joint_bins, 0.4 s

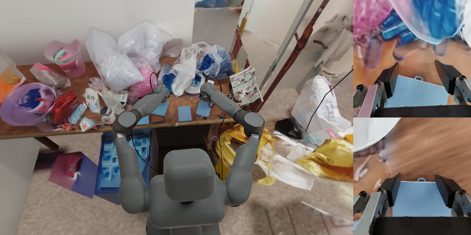R joints 26 60 -69 60 148 -30 61, 725 -235 31, 35 -12 -93, -35 -94 -1, 56. L joints -32 -79 89 -50 -144 30 -37, 777 88 29, 50 -1 -87, -1 -100 0, 55. Camera -126 45 1255, 50 -3 -86, -7 -100 0

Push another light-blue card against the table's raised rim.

128 119 124 142 115 105 108 141 123 146 128 98 123 124 120 138
